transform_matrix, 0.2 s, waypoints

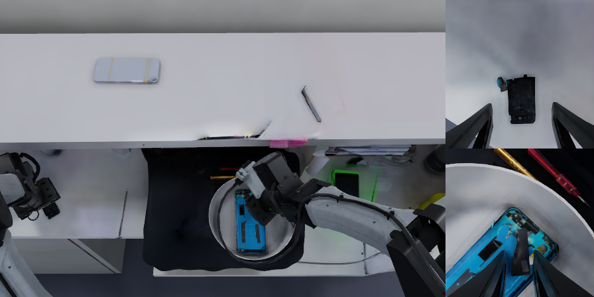R 315 -60 29, 32 32 -89, 70 -71 0, 30. L 365 529 -99, 27 20 -94, 58 -82 -1, 61. Camera 5 42 856, 49 -3 -87, -1 -100 3
right matrix: 0.637 0.701 0.319 0.315 0.626 -0.713 0.315 -0.060 0.449 -0.001 -0.894 0.029; gripper: 0.030
left matrix: 0.768 0.579 0.274 0.365 0.542 -0.815 0.203 0.529 0.341 -0.008 -0.940 -0.099; gripper: 0.061

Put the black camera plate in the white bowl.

right matrix: 0.638 0.701 0.320 0.315 0.626 -0.713 0.315 -0.060 0.449 -0.001 -0.894 0.029
left matrix: 0.774 0.572 0.270 0.363 0.541 -0.820 0.188 0.527 0.329 0.000 -0.944 -0.106
